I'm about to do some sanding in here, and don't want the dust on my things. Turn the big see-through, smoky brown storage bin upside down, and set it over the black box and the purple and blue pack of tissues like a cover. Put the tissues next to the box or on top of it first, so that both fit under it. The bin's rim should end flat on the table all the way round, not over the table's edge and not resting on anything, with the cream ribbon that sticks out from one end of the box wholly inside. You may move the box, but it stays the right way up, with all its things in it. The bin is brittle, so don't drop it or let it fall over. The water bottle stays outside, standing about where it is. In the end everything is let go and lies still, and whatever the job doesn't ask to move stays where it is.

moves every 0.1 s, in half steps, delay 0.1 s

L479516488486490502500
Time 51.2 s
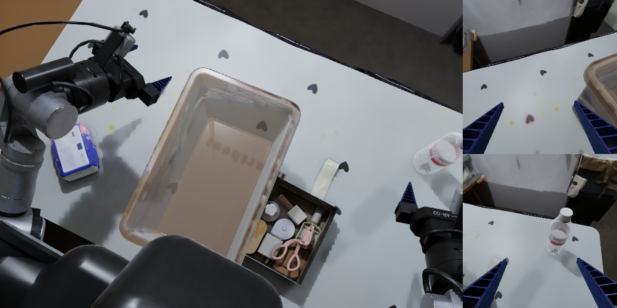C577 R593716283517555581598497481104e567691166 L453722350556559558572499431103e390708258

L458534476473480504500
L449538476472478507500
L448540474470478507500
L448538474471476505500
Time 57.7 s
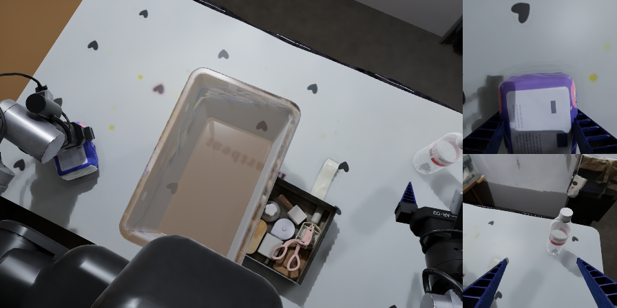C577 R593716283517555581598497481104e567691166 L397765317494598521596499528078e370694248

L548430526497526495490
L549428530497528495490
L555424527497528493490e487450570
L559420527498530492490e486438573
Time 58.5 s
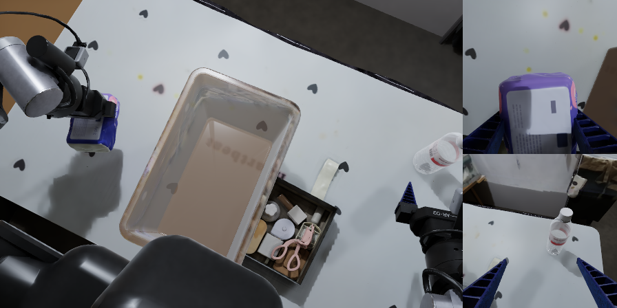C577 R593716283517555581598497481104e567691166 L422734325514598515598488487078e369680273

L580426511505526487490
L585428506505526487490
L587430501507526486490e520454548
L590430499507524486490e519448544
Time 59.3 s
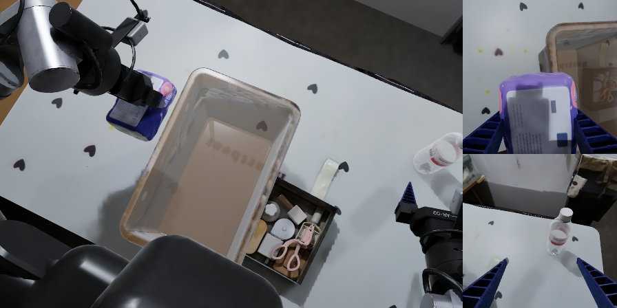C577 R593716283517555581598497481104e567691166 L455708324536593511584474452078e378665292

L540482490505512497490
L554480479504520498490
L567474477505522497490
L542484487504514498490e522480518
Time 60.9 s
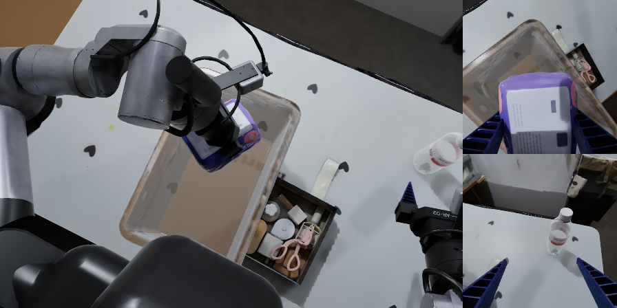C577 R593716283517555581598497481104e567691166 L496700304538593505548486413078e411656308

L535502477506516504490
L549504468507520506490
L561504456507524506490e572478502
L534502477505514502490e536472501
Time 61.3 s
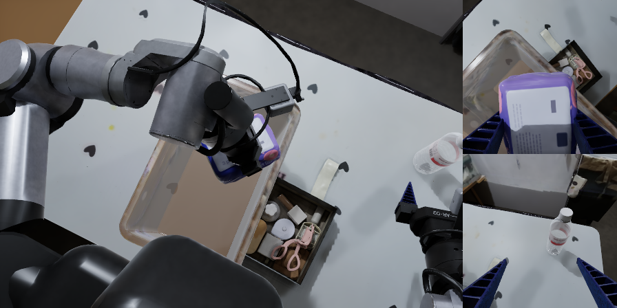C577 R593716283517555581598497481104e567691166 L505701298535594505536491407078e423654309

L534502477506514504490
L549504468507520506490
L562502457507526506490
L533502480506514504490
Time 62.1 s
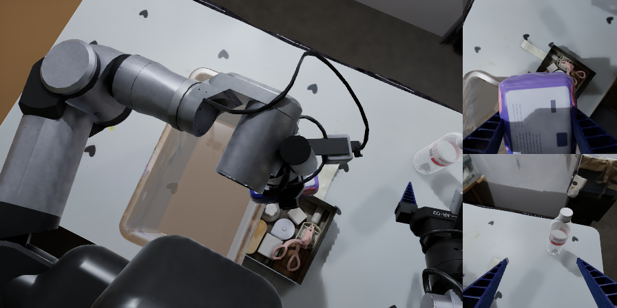C577 R593716283517555581598497481104e567691166 L523703285530595504509502400078e446647305

L556520465508526503490
L546520467506524504490
L541528474507524501490
L542540471507528501490
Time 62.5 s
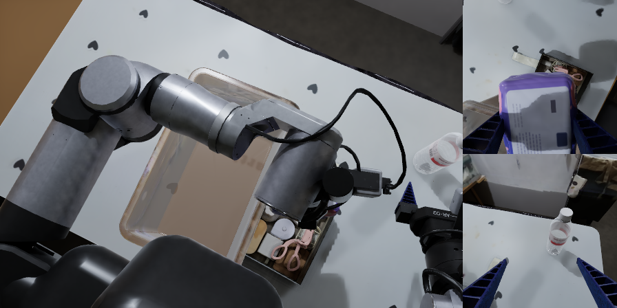C577 R593716283517555581598497481104e567691166 L534707278529596504490507401078e457648299

L531536477505522502490
L519546484504520498490
L515562489503524496490
L508568485501524497490
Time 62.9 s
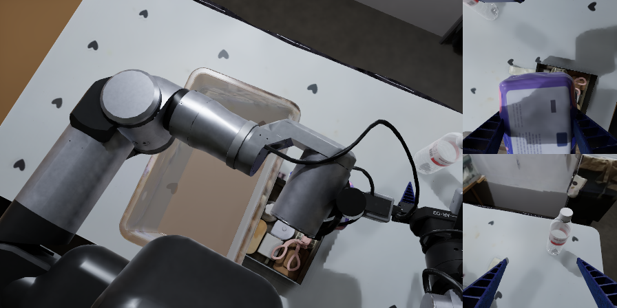C577 R593716283517555581598497481104e567691166 L540715274530595503472511405078e462651296

L503566488500520500490
L496570491501518502490
L494574492501516502490
L496548495498510501490
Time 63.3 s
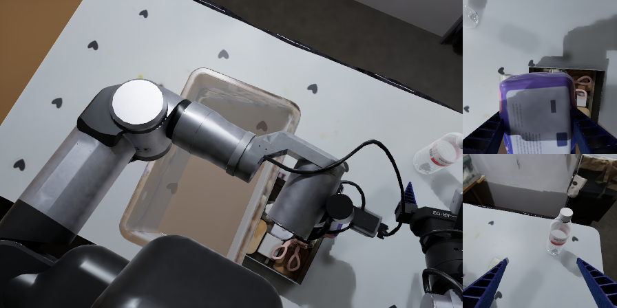C577 R593716283517555581598497481104e567691166 L540730272531595499458512410078e461659296

L489546496498504505490
L486552498499502507490
L483556497499502507490
L489538501498502505490
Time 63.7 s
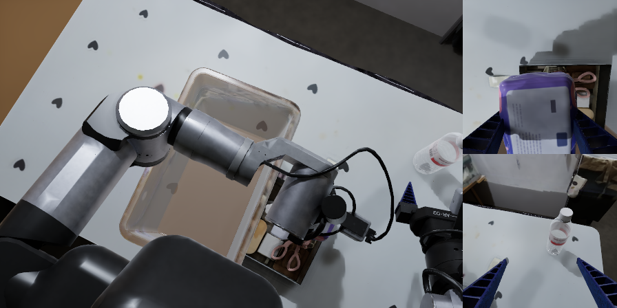C577 R593716283517555581598497481104e567691166 L538740271527596497454510412078e461664295

L490532498498500505490
L492528497
L492526497500500504490
L493520499
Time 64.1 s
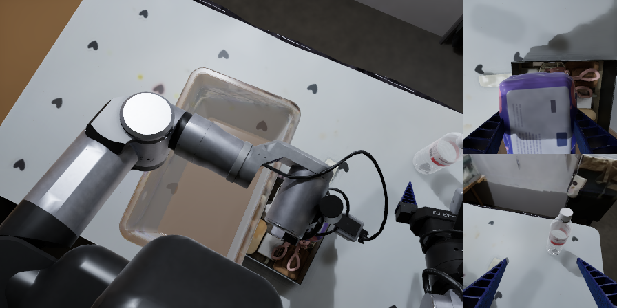C577 R593716283517555581598497481104e567691166 L536746271524597496453508412078e461667294

L495516498
L496514500499500503490
L497512499e505494497
L496512497e504492500
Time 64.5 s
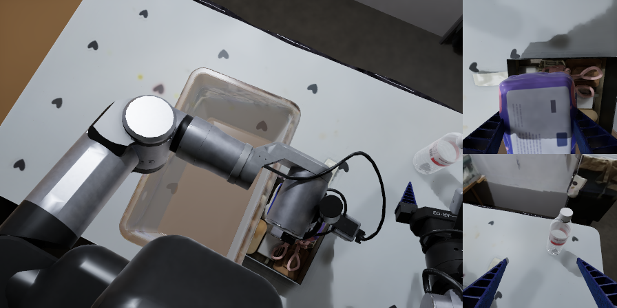C577 R593716283517555581598497481104e567691166 L535750271522597496453507412078e461668293

L496512502501502502490
L496510502
L500504500
hold
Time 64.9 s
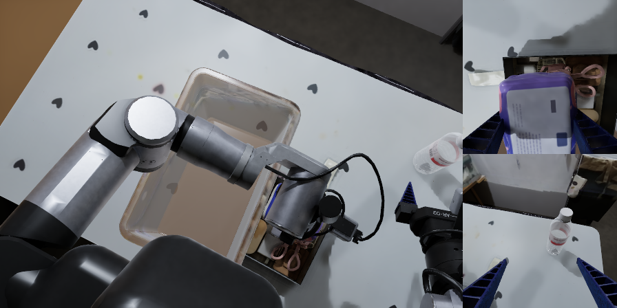C577 R593716283517555581598497481104e567691166 L534751271521598496453506412078e462668293

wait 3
L501506497
L502510499
L503512501
L504512503
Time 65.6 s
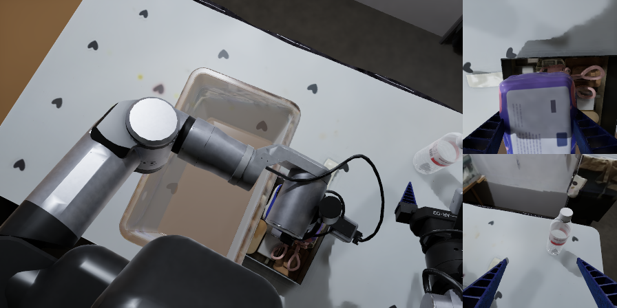C577 R593716283517555581598497481104e567691166 L534753271521598495453506412078e462668293

L501512502
L501512502
L501514502
L500514500
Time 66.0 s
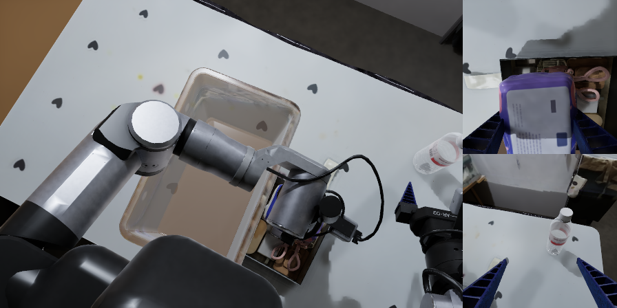C577 R593716283517555581598497481104e567691166 L535755271521598495453506412078e462669292

L500514500
L500500500
L500500500
hold
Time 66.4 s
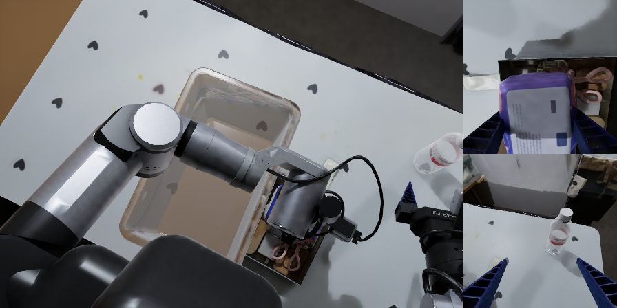C577 R593716283517555581598497481104e567691166 L535756271521598495453506412078e462670292

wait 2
R500500500500500500460 L500500500500500500527
R500500500500500500460 L500500500500500500527
R500500500500500500460 L500500500500500500520
R500500500500500500475
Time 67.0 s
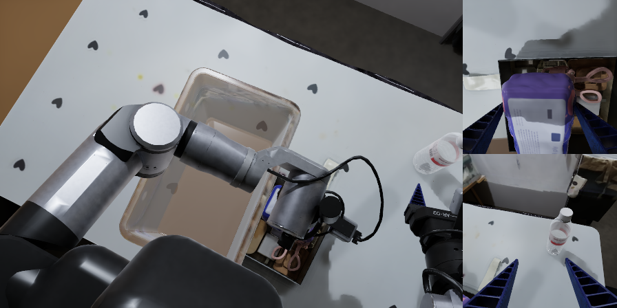C577 R593716283517555581598497481064e567691166 L535756271521598495453506412101e463670292

R500500500500500500488
hold
hold
hold
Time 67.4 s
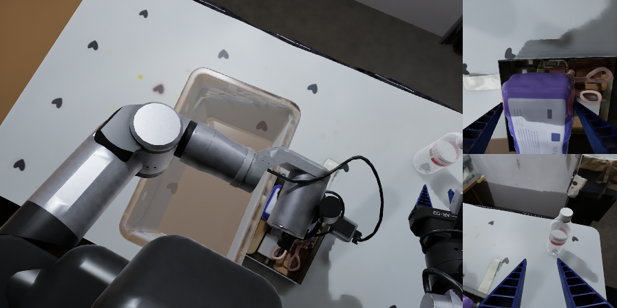C577 R593716283517555581598497481046e567691166 L535756271521598496453506412103e463670292

hold
L500470500
L500440500
L505442502
L500444504497494499500
L493436508491488500500
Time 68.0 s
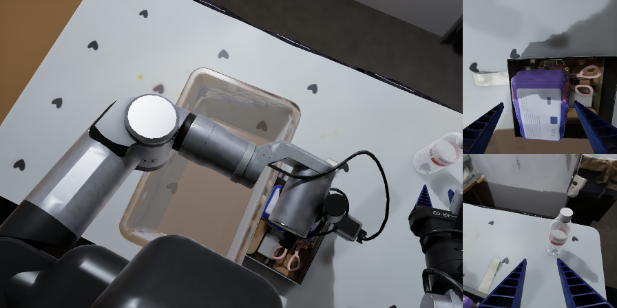C577 R593716283517555581598497481046e567691166 L535747271520598495453505412103e462665294

L496428511491486500500
L491430513489478501500
L487430515485472501500
L491454513488482499500
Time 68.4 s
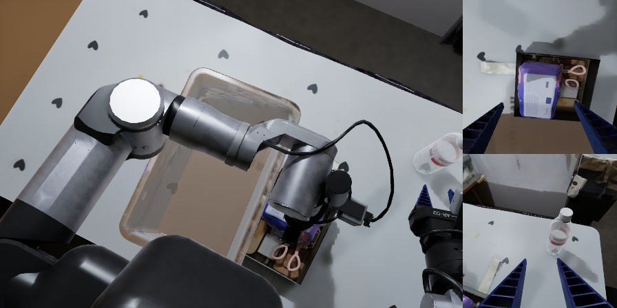C577 R593716283517555581598497481046e567691166 L532733273520597490466497406103e459660298

L493452512488482499500
L484440514483472501500
L492454517489480501500
L491456513487480502500
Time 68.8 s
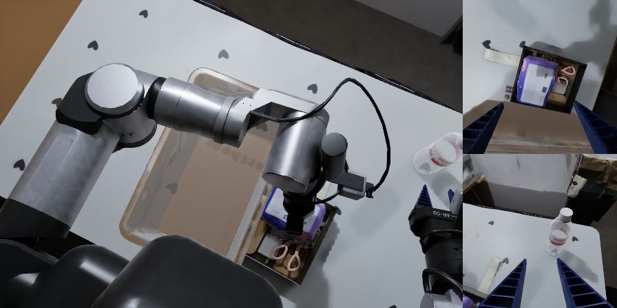C577 R593716283517555581598497481046e567691166 L530723276522596484482488402103e454656301

L483442515481470502500
L480438527483466501500
L478448524484468503500e471496514
R491502500495508513500 L477456522483466506500e472500511
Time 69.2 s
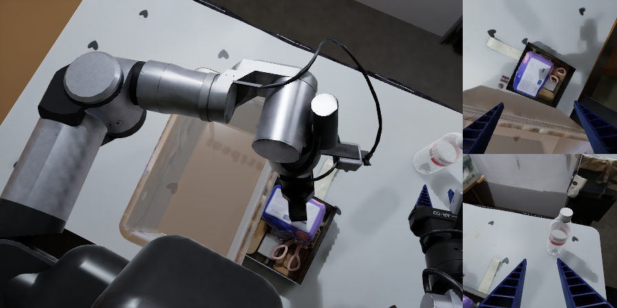C577 R593716283517555581598497481046e567691166 L526712280524594477504475403103e448653304

R482502500491514528500 L475464523481466507500
R478498506492514530500 L473472526483466506500
R482498504492516530500 L471478527484464508500
R479500503490516531500 L468486526485466510500
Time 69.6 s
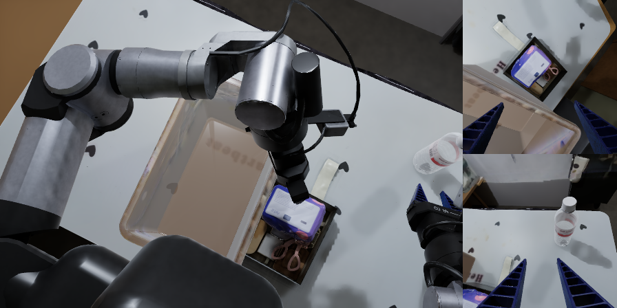C577 R590717282514562577596512473046e569691170 L521706284526592472526465410103e443653306

R481500502490516531500 L468492526486466509500
R481500502490516531500 L466498527485466510500
R481502502490516531500 L467500524485466510500
R481502502490516531500 L465502525485466510500
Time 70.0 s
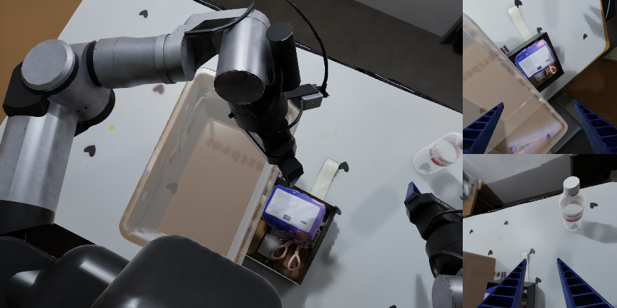C577 R585717282507571570584534458046e572691177 L514704290527591468553458427103e434653308

R481502502490518531500 L465502525485466510500
R479502503490518531500 L465502525485466511500
R478502504491516533500 L467500524487466510500
R479502503491516533500 L466502527486466509500
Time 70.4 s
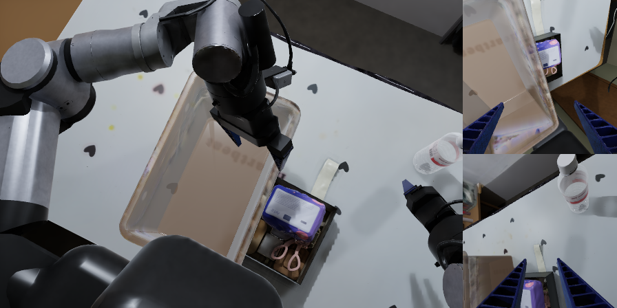C577 R581718283498576565568548445046e573690183 L507705295529589465573456448103e426654309

R481502502490516531500 L466502527485466510500
R479500503490516531500 L466502527485466511500
R479500503491518533500 L466502527485466511500
R479500503491518533500e509490509 L465502525485466510500
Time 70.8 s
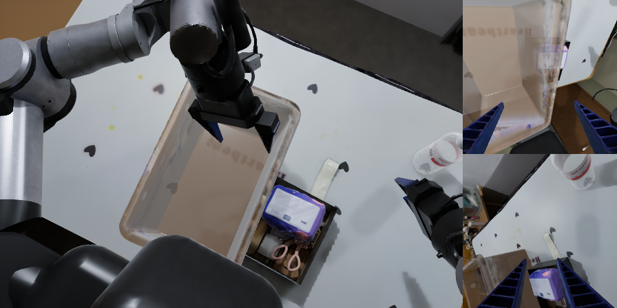C577 R576718283487579560548558434046e574690188 L500706300531588463587458473103e419654309

R481500502490516531500e511486504 L465502525485466510500
R483502501490516529500 L465500525483466510500
R481502502490518531500 L466500523482466509500
R479502501489518534500 L464502522482466509500
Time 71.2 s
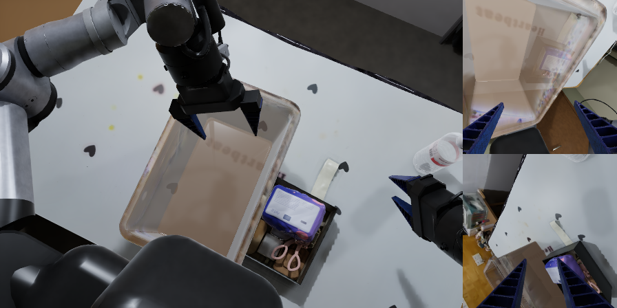C577 R572718283476579557524562425046e575689190 L493706305534585460593464501103e412654309

R479500503489518532500e505494502 L466502521482466509500
R479500503488518530500e509490500 L466500521480468509500
R480502500487518528500 L465498519479468508500
R479502503485518529500 L464500517479468508500
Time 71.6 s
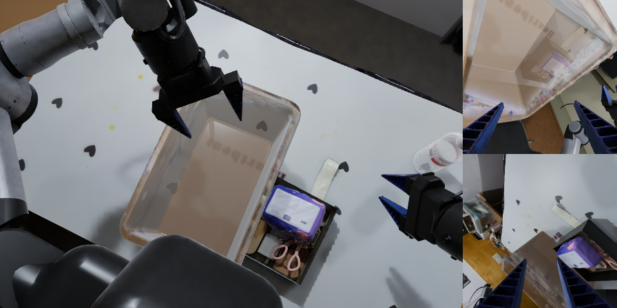C577 R567718283465576554499557418046e575689191 L485706309538582457592472528103e404654307

R477500502485518529500 L463500515478468506500
R477500502484518527500 L465500514477468507500
R477502502482518526500e507490501 L463500515477468507500
R475500503481518525500e512486501 L465498514477470507500
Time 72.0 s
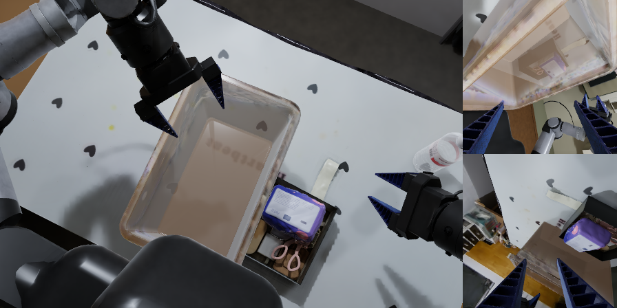C577 R562718284456574551476545414046e575690193 L478706312545576453583484553103e397654305

R479502501478518524500 L463498515477468507500
R477500502478518524500 L464498513477468507500
R477500502477518522500 L463500515478470506500
R475498503477518522500 L465500514478470506500
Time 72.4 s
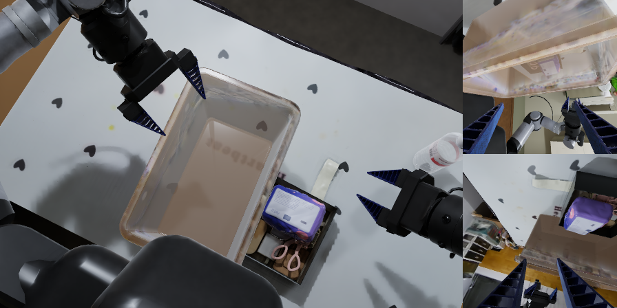C577 R557718284450573545457524413046e576688194 L470706314552570451569499572103e390654302

R475498503475518521500e509486509 L465500514477468507500
R475500503474516519500e512482512 L468502511476470509500
R479500503473516517500 L468502513476470509500
R477498502473516517500 L472504511476472509500
